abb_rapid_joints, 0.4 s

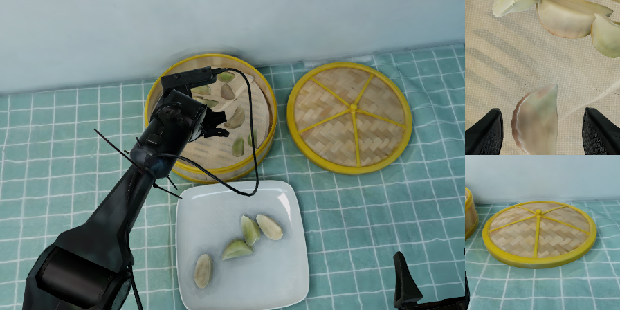R joints -1 -1 3 -9 16 10, 181 -295 168, 97 -2 -22, -2 -100 -1, 99. L joints -30 139 -121 10 58 -40, 495 45 48, 33 2 -94, 9 -100 2, 48. Camera 149 8 773, 36 -5 -93, -14 -99 0
T_ROB_R: MoveAbsJ [-1.0,-1.2,2.9,-9.2,15.5,10.1], vmax, fine, tool0;
T_ROB_R: g_MoveTo 99.4;
T_ROB_L: MoveAbsJ [-29.8,139.2,-121.0,9.5,57.9,-39.5], vmax, fine, tool0;
T_ROB_L: g_MoveTo 47.9;

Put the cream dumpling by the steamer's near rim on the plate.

T_ROB_L: MoveAbsJ [-29.5,139.5,-121.1,9.2,58.0,-39.3], vmax, fine, tool0;
T_ROB_L: g_MoveTo 42.5;
